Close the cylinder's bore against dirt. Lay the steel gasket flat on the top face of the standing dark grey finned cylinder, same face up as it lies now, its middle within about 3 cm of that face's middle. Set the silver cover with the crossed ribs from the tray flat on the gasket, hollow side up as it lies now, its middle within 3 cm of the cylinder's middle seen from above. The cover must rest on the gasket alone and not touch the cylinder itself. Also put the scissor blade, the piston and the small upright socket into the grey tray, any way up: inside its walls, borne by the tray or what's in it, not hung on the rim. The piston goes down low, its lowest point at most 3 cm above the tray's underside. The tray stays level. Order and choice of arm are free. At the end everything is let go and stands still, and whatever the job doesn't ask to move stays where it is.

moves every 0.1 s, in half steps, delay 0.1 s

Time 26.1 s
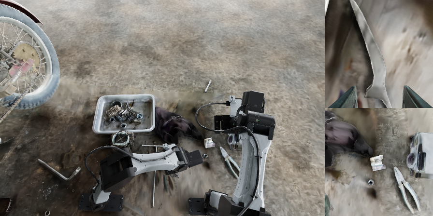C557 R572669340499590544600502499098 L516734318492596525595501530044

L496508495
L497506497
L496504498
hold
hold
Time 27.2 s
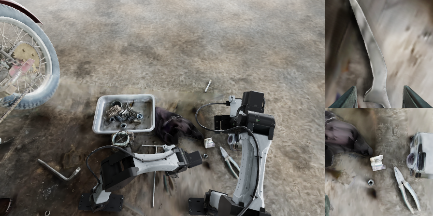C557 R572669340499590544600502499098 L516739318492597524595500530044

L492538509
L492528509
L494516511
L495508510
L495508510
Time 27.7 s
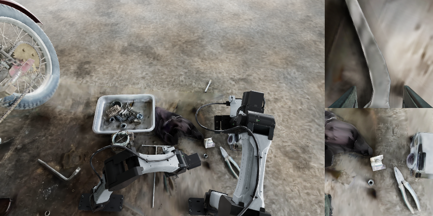C557 R572669340499590544600502499098 L516743318491597524595501530044

L495508510
L495508510
L495508510
L495508510
L495508510
L495508510
L495508510
L495508510
L495508510
L495508510
L495508510498500501460
L495508510498500501460
L491508508498500504478
L491508505498500504481
L491508505498500504482
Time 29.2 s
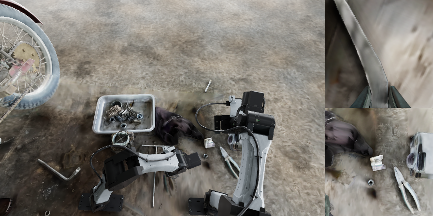C557 R572669340499590544600502499098 L517743318492597524595500530019

L491508505498500504482
L510472512502500496490
L528436518504500486490
L525402520505502485490
L525370520505504485490
L502352551508514485490
L487346586510524484490
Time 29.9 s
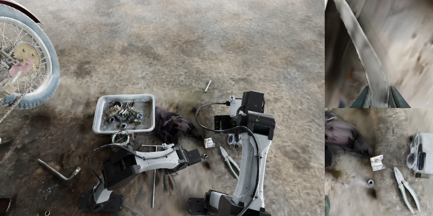C557 R572669340499590544600502499098 L515734321490597522595503530019

L460374622510534487490
L446404636509546492490
L437426639507554496490
L439432637506560498490
L446428639505564493490
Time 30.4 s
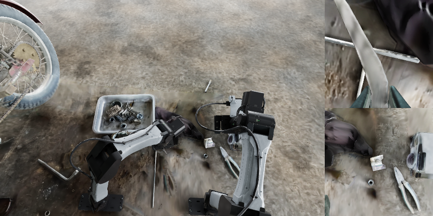C557 R572669340499590544600502499098 L498723347493598521599504513019

L450428644506566492490
L451434642506566495490
L449444639503566497490
L453474633505564496490
L458498632508562493490
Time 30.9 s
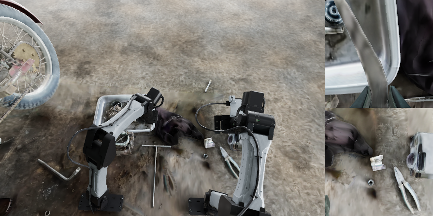C557 R572669340499590544600502499098 L483716378503598520599501483019

L476534589506550495490
L500556555508538493490
L517542523506526495490
L518532500502518496490
L514512498503510497490
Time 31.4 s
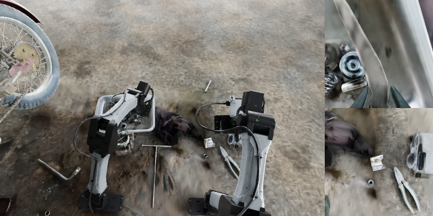C557 R572669340499590544600502499098 L478729390508598519593499464019

L511496501503506497490
L513488502505504496490
L511486504505504496490
L513486502505504496490
L511484504505504496490
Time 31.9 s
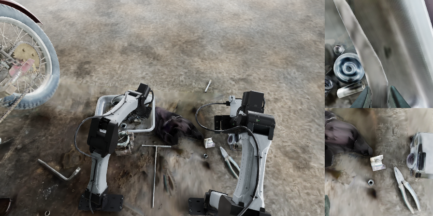C557 R572669340499590544600502499098 L478731389509598519593499463019

L511484504
L510484502
L507484502
L505484503
L505486503
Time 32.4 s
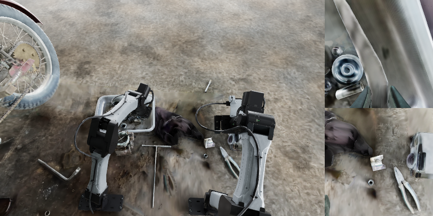C557 R572669340499590544600502499098 L479730389510598520592498462019

L504486502
L503486503
L501486504
L500486503
L501488504
L501488502
L501494502
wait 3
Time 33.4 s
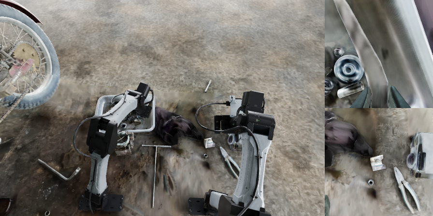C557 R572669340499590544600502499098 L479729390510597521592498462019

L503506500500504500490
L506514498500508500490
L509536495498512501490
L508560488497512503490
L504574480493510504490
L500580476488508505490
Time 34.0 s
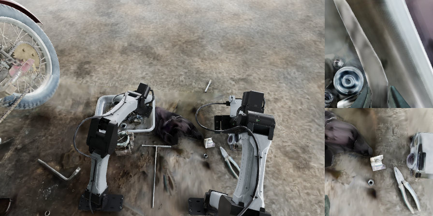C557 R572669340499590544600502499098 L480732392513596525591499458019

L500570479490506503490
L499570477488504505490
L498566476485502505490
L499558477485502505490
L497554479487502506490
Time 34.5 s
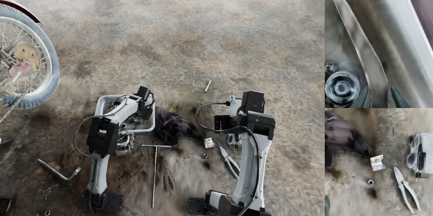C557 R572669340499590544600502499098 L481735392514596526590499457019

L497556479487502506490
L497556479487502506490
L497556479487502506490
L496548480488502505490
L498530489493502504490
L500510497
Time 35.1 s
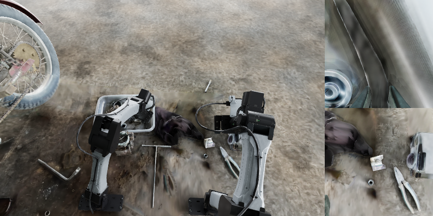C557 R572669340499590544600502499098 L480741389512597520590498456019

hold
hold
L501500502500500500514
L501500502500500500510
L501500502500500500507
hold
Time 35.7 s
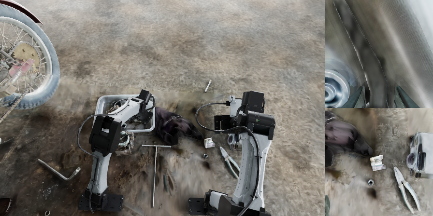C557 R572669340499590544600502499098 L480742389512597520590498456028

L500496503
L500496503
R497512497500500500460 L506454519509500495500
R496524493500500500460 L513410534518500493500
R490556482499502498465 L509380526518498493500
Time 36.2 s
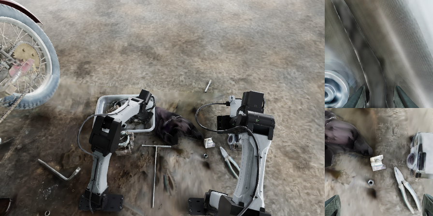C557 R572671340499590544600502499059 L481740390512597521590498456028

R484578472499502498483 L502362511513498494500
R476608457497504500492 L480346477512494495500
R474630451497504500500 L465332456513492494500
R470644447494506500500 L440342425512486495500
R470650447494506500500 L422370401507480496500
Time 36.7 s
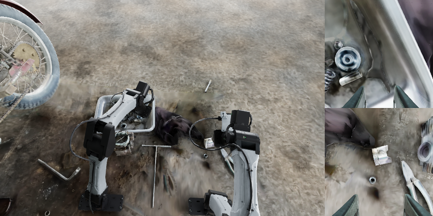C557 R567695333499590544600501499043 L478716384513596523590499456028

R473650450494508500500 L405406381500476500500
R477650451493510498500 L396422379497472503500
R486634475493510498500 L395424382497472503500
R496618498494510500500 L398420382498472501500
R502584509496508498500 L401416385501472502500
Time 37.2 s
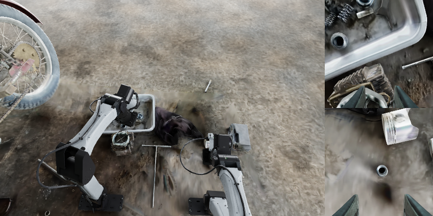C557 R562723328500590544600502497043 L461698358510598520594498466028

R503562503493504498500 L403414388504474502500
R502536499494502500500 L421454415506476500500
R500516497 L435498440506480500500
R500510494 L458532467500486503500
R500508497 L474540488500490503500
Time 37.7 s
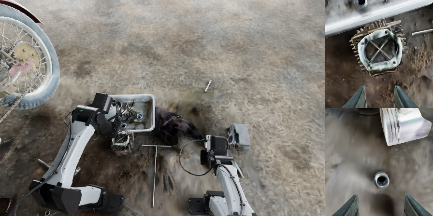C557 R562730329500591541600501496043 L448691342508597522597498477028

R500508497 L483524496501494502500
R499508496 L483508493501494502500
R500508494 L483498493503494503500
R500506497 L486498493504494502500
L486498493504494502500
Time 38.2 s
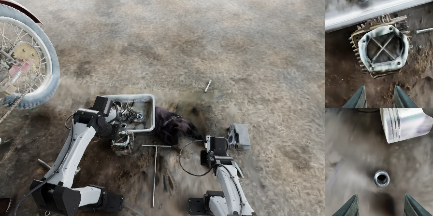C557 R562731328500591540600502496043 L448694342507597521597498477028

L486498493504494502500
L488496495503494503500
L492498497
L493500498
L496500498
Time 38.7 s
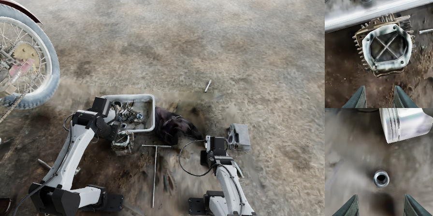C557 R562731328501591540600501496043 L446694342506597523598499479028

hold
hold
hold
R500512506
R501524510
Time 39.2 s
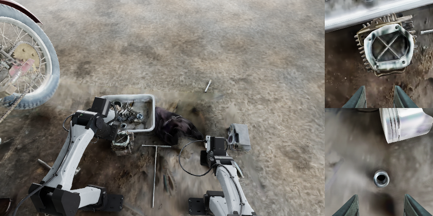C557 R562732329501591541600501496043 L446694342505597523598499480028

R502542514
R500554518
R502548514
R501538507
R500518503
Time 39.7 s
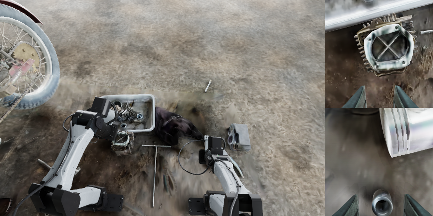C557 R562741333501591541600501496043 L446694342505597523598499480028

R500508500
hold
hold
hold
R500500500499502498460
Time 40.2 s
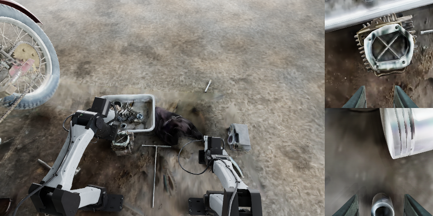C557 R562742333501591541600501496043 L446694342505597523598499480028

R500500500500502500460
R501500502500502500482
R501498502500500500481
R503500500500500500481
R503462521510500499490
R503424540520500499490
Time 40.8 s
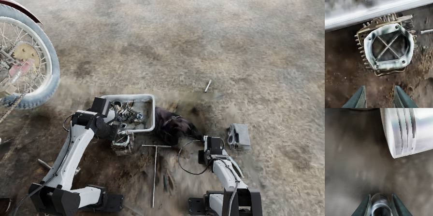C557 R562742333501592540600501495020 L446694342505597523598499480028

R497386539520498499490
R490358540518498500490
R444370548514490504490
R402386564512484508490
R369424571505480512490
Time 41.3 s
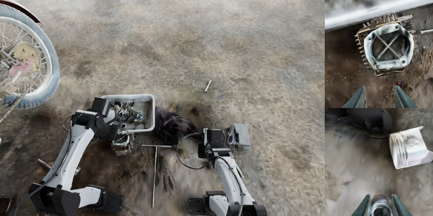C557 R554722339497589544600502503020 L446694342505597523598499480028

R357458573499482511490
R354478573496482511490
R354478576496482511490
R352472583500482513490
R348472584499480514490
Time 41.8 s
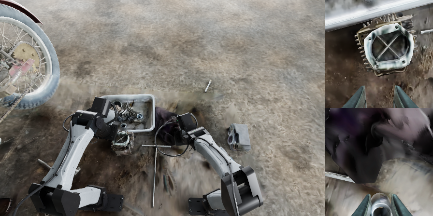C557 R523719353485591538598507521020 L446694342505597523598499480028

R342470583499478514490
R339466583500476516490
R338462579499474517490
R338462579499472517490
R337472577496472517490
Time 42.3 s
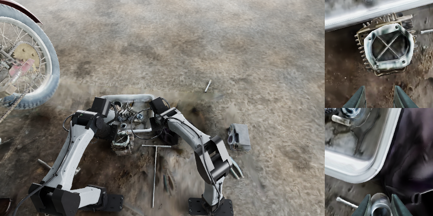C557 R492716371474591533593514535020 L446694342505597523598499480028

R336482576496470517490
R373524554498474513490
R411560535499478511490
R454562514497484505490
R472544508498488504490
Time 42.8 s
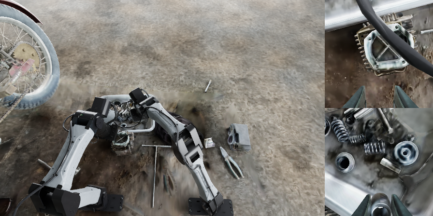C557 R470725382466591525587520545019 L446694342505597523598499480028

R480510507502490506490
R483490504505492506490
R487492500504492505490
R489492499501494504490
R492494497500494503490
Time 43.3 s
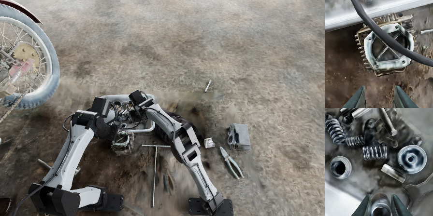C557 R469727383465590526587521546019 L446694342505597523598499480028

R490494495500494503490
R492494497500494503490
R495496497
R496496498
R497496500
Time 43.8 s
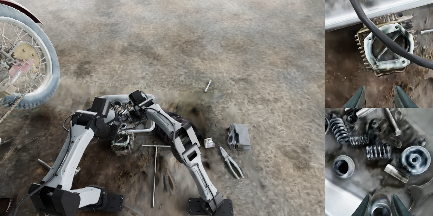C557 R468727383463590525585522548019 L446694342505597523598499480028

R497496500
R498496501
R498496501
R498496501
R500496503
R500496503
R500496503
R500496503
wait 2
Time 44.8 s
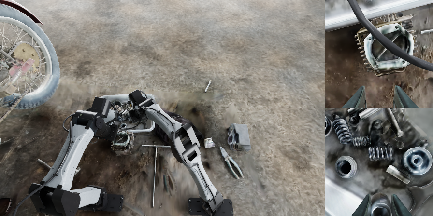C557 R467726383462589525585522548019 L446694342505597523598499480028

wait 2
R497510497
R495518494
R493540492
R494566490
R503580485495502494490
R508580485493502492490
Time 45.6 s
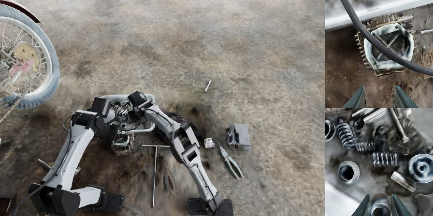C557 R465730383460588527584523550019 L446694342505597523598499480028

R511572488493502492490
R512564490495502494490
R512552490495504494490
R512542490495504494490
R511538491495502494490
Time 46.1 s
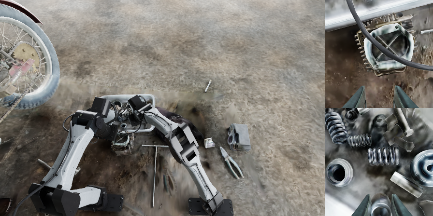C557 R465735383461588526584522550019 L446694342505597523598499480028

R512536492495502494490
R512536492495502494490
R512532492496502495490
R509520495
R504508499
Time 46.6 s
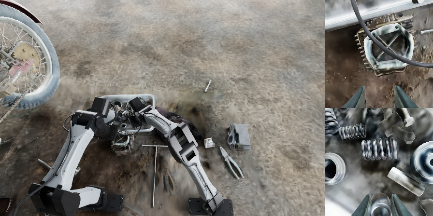C557 R466740381462589524584522549019 L446694342505597523598499480028

hold
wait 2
R500498500500502500514
R500498500500502500511
R500498500500502500509
hold
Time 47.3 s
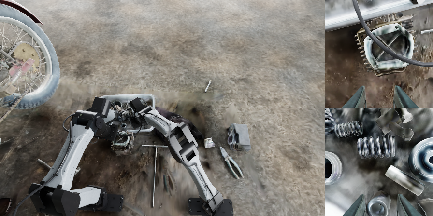C557 R466740381463589525585522549030 L446694342505597523598499480028

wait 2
R489450512507500505500
R481402524515500511500
R481368521515500511540
R487344516513500512540
R523332499512518514529
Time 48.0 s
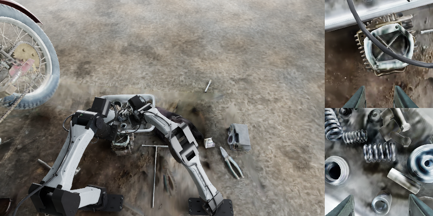C557 R466733382463590524585522548070 L446694342505597523598499480028

R551318488514536517511
R594352472514560517505
R625404461510578515500
R645462457506592513500
R658494459503600510500
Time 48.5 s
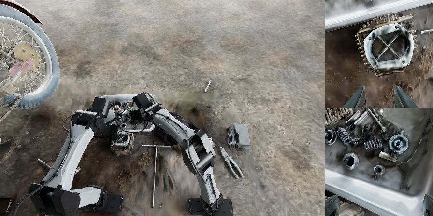C557 R481714374467585541594526520080 L446694342505597523598499480028

R663500462507602508500
R663490465512604508500
R660476468519604507500
R658468469523606509500
R658464472526606506500
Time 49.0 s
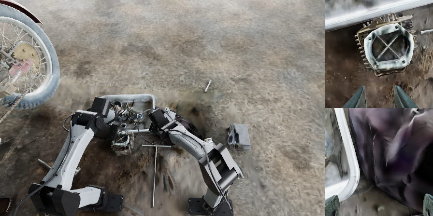C557 R510719362497584554589526463080 L446694342505597523598499480028

R660466468528606505500
R662468464527606501500
R662470461528606499500
R660472462531606497500
R660476459532604494500
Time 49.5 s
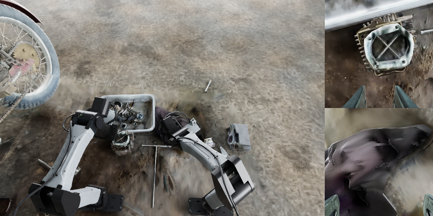C557 R539718353535579551551530419080 L446694342505597523598499480028

R634502472529580494500
R610526484526558496500
R574530491519534497500
R550522497510518497500
R528506499506508495500
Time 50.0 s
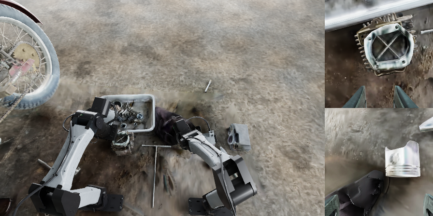C557 R558724350553573543519539410080 L446694342505597523598499480028

R521498497500504494500
R517494498500504494500
R517494498500504494500
R517494498500504494500
R517494498500502494500
R513494500
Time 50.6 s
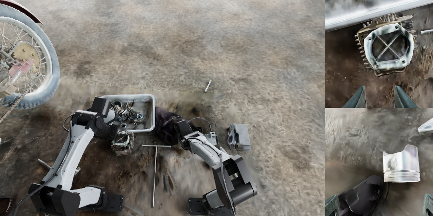C557 R560724350555572543518540410080 L446694342505597523598499480028

R507496499
R503494500
R500496500
hold
hold
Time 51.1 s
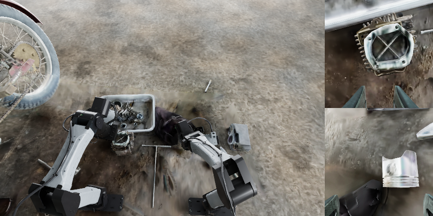C557 R561724350556571542518540410080 L446694342505597523598499480028

R506508500
R510518502
R518538503
R523554502
R526564499494498500500
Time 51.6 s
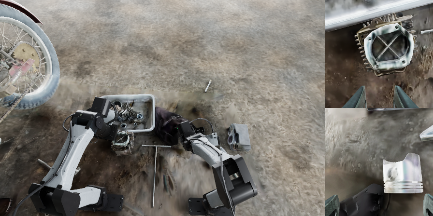C557 R563728351556569545517544412080 L446694342505597523598499480028

R524568495489498499500
R516556494489496499500
R509546495490496501500
R500532497491496502500
R497522497493496504500
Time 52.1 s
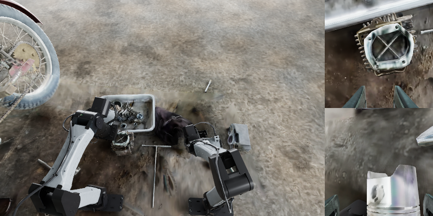C557 R568736351557569544518542411080 L446694342505597523598499480028

R494516500495498504500
R494514500
R494514500
R494514500
R494512500
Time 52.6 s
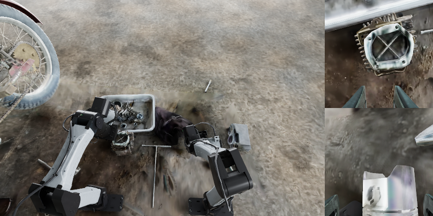C557 R568737351557570543518541410080 L446694342505597523598499480028

R496508498
R497504500
hold
hold
hold
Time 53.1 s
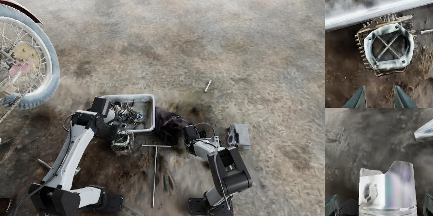C557 R567738351556571543518540410080 L446694342505597523598499480028

hold
R500500500500500500460
R500500500500500500460
R500500500500500500460
R500498500500500500460
R500500500500500500460
